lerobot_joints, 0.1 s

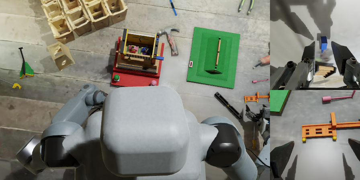R joints -97 58 52 50 28 16 -38, 167 -615 41, 72 -2 -69, -3 -100 0, 88. L joints 71 -59 7 -86 -143 3 -55, 178 70 16, -13 -48 -87, 95 -31 4, 26. Camera 13 18 1544, 17 -1 -99, -3 -100 0
{"right_j1.pos": -96.9, "right_j2.pos": 57.9, "right_j3.pos": 52.2, "right_j4.pos": 49.6, "right_j5.pos": 27.9, "right_j6.pos": 15.8, "right_j7.pos": -38.0, "right_grip.pos": 86, "left_j1.pos": 70.7, "left_j2.pos": -58.8, "left_j3.pos": 7.5, "left_j4.pos": -85.8, "left_j5.pos": -143.4, "left_j6.pos": 3.0, "left_j7.pos": -54.8, "left_grip.pos": 26}

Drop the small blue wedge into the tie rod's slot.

{"right_j1.pos": -96.9, "right_j2.pos": 57.9, "right_j3.pos": 52.2, "right_j4.pos": 49.6, "right_j5.pos": 27.9, "right_j6.pos": 15.8, "right_j7.pos": -38.0, "right_grip.pos": 86, "left_j1.pos": 70.3, "left_j2.pos": -59.6, "left_j3.pos": 7.9, "left_j4.pos": -84.7, "left_j5.pos": -143.0, "left_j6.pos": 3.3, "left_j7.pos": -54.3, "left_grip.pos": 21}
